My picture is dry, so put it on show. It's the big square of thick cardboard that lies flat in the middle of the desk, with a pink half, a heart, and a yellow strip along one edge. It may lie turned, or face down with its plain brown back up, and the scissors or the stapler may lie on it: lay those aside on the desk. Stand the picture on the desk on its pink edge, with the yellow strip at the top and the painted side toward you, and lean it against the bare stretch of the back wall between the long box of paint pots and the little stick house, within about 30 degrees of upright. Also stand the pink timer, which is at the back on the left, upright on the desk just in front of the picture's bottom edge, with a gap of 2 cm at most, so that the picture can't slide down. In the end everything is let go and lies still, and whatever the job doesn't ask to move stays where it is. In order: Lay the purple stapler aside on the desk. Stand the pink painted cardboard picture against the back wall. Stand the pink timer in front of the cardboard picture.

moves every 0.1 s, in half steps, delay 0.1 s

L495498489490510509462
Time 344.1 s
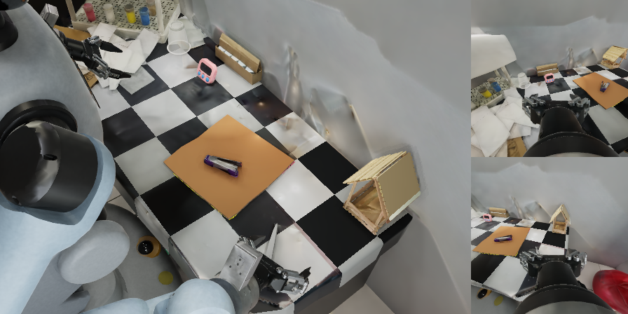C551 R527704353551560561578498437104e402665278 L432701488578555530535503406103e320668395

L493494479481518515462
L498492478482524517472
L507498471482526519491e389340688
L511520454486530524500e432348683
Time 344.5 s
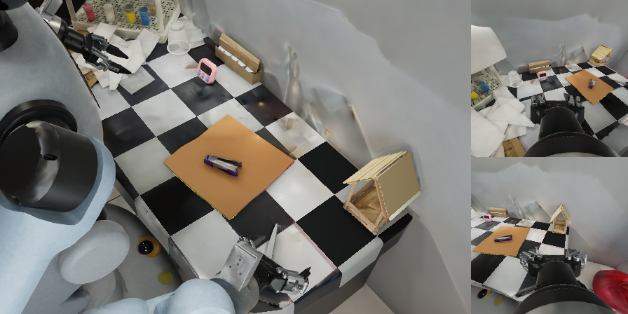C551 R527704353551560561578498437104e402665278 L433698484576564512523492403067e310659414

L523522445489532519500
L535522443493528514500
L540522448497524513500e525438628
L542520446497524511500e535446621
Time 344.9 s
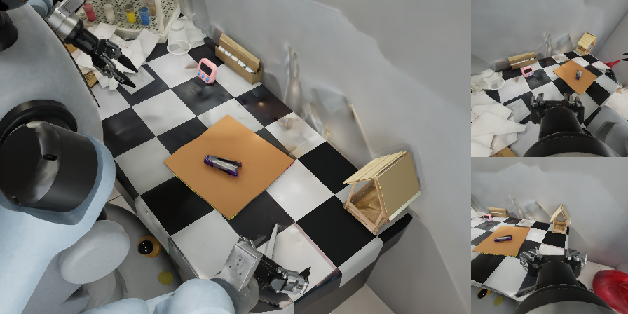C551 R527704353551560561578498437104e402665278 L441703472567574492502487401067e306637449

L544520447500522508500
L547520451502518508500
L549516448504518507500e572444618
L549516448505518505500e590422623
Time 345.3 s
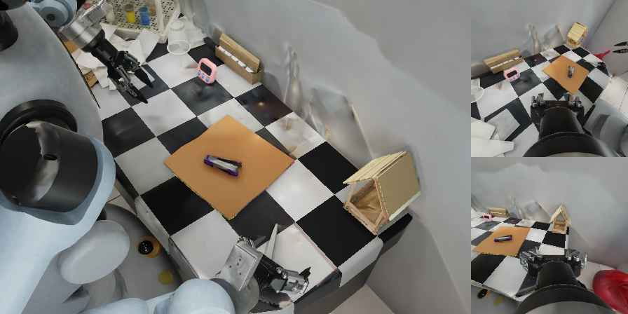C551 R527704353551560561578498437104e402665278 L449706463561577485491487401067e316629469

L546522445504518507500
L544524445504516507500
L546522453508516506500
L543522452508516506500
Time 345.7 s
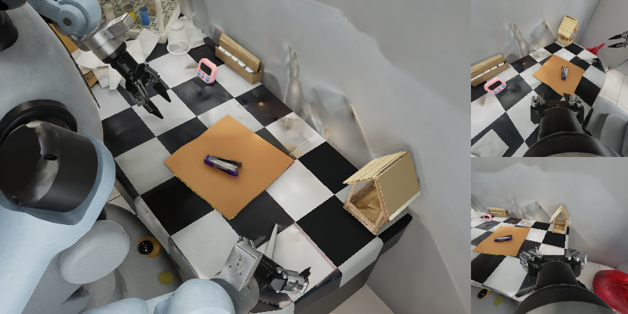C551 R527704353551560561578498437104e402665278 L460709453557580481481490402067e340612493

L545522449508516506500
L549520450507514504500e654462537
L552520452507512504500e646478522
L545518457509512504500
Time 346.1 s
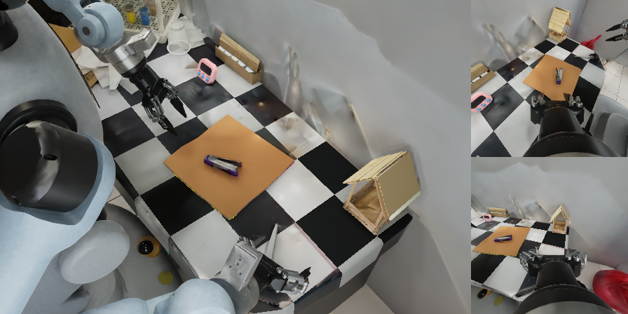C551 R527704353551560561578498437104e402665278 L470713442552583480472494404067e371601504

L530510472504508501500
L525508477502506501500
L527510478505504503500
L527508478504504501500
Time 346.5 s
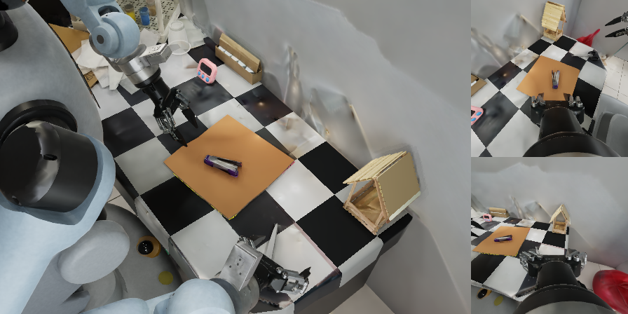C551 R527704353551560561578498437104e402665278 L477716436549585480467497406067e388600505

L520506482504504501500
L517504485
L513504488502504499500
L510504491
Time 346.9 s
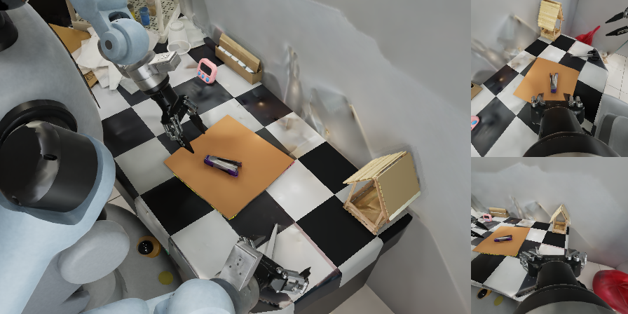C551 R527704353551560561578498437104e402665278 L480717433548586481465499406067e397600504

L510502491
L510502491502502501500
L511502493
L511502493
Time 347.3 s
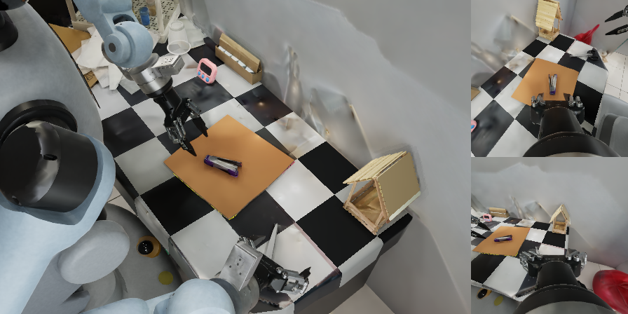C551 R527704353551560561578498437104e402665278 L482718431547586481463500407067e401601504

L507502496
L504502499
hold
hold
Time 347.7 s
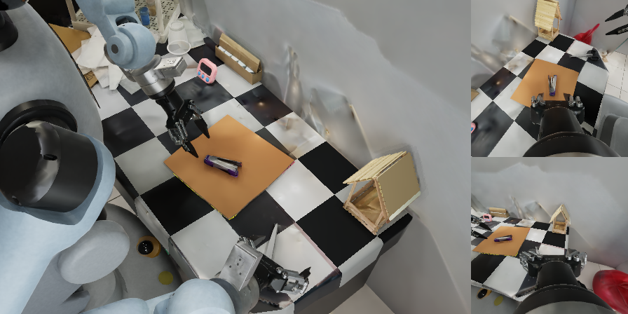C551 R527704353551560561578498437104e402665278 L483718430547586482463500407067e404601503

hold
L525516493
L548532486
L539526490
L530528494500502500500
L530536494
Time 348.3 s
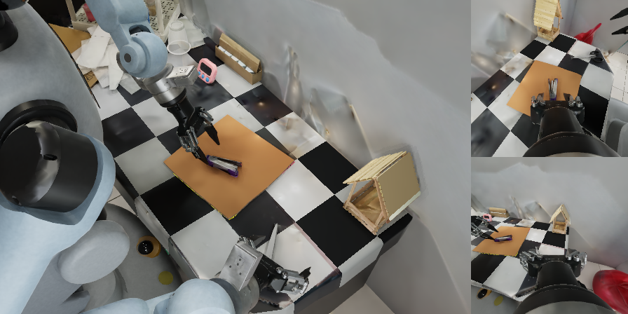C551 R527704353551560561578498437104e402665278 L490723428547586481462500407067e412604501

L521540494
L508538498
L500522500500500500460
L498508501500500500460
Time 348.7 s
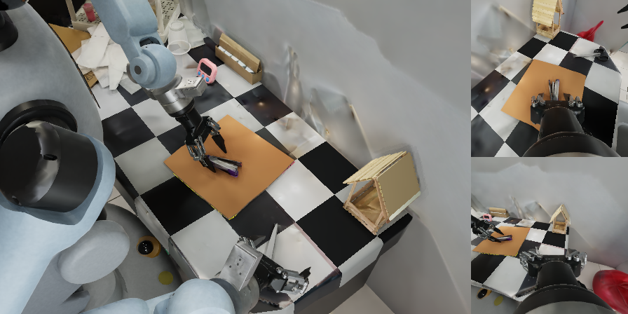C551 R527704353551560561578498437104e402665278 L493730427547586481462500408061e417609500

L500500500500500500461
L500502500500500500479
L500502500500500500490
L498502501500500500494
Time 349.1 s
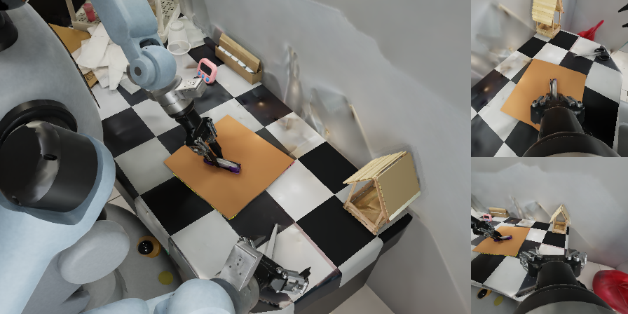C551 R527704353551560561578498437104e402665278 L493730427547586481462500408023e417609500

L498502501501500502494
L498502501501500502494
L498460501500500500504
L498416501
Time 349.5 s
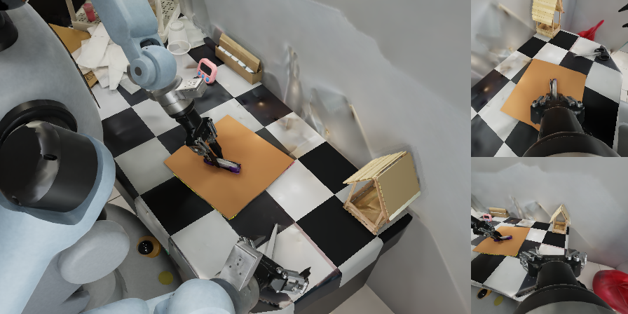C551 R527704353551560561578498437104e402665278 L493729427546587481462500407023e416608500

L508430498
L507472496
hold
hold
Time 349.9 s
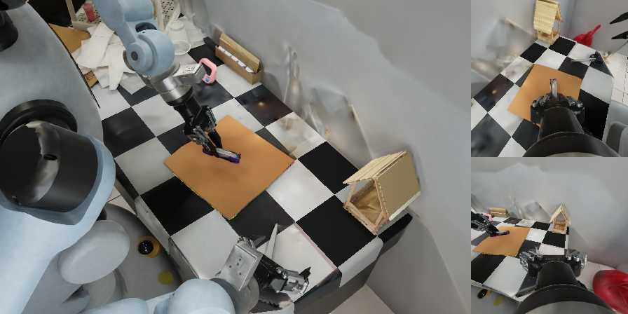C551 R527704353551560561578498437104e401665278 L493720427547586481462500408023e413603501

hold
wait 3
R487510499495496489460 L527500485
R475520498492494477460 L552500470
R465528499493494481462e457436484 L561500464
